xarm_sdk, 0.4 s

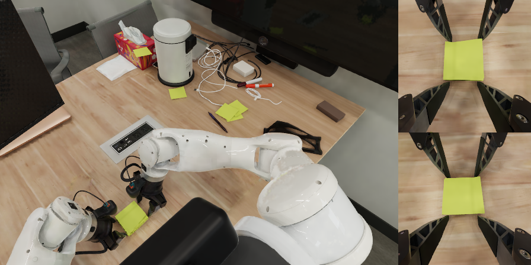R 380 -102 21, 0 39 -92, 100 0 -1, 57. L 380 7 18, 0 -39 -92, -100 0 0, 56. Camera 9 12 815, 46 -44 -77, -69 -73 0
right.set_servo_cartesian([379.9, -101.9, 21.1, -179.7, -22.8, 89.6])
right.set_gripper_position(604)
left.set_servo_cartesian([380.2, 7.0, 18.1, -179.9, -23.0, -89.8])
left.set_gripper_position(599)

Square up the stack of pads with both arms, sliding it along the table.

right.set_servo_cartesian([380.6, -88.8, 18.8, -179.7, -22.9, 89.8])
right.set_gripper_position(591)
left.set_servo_cartesian([380.6, -3.7, 15.6, -179.8, -23.0, -89.8])
left.set_gripper_position(593)
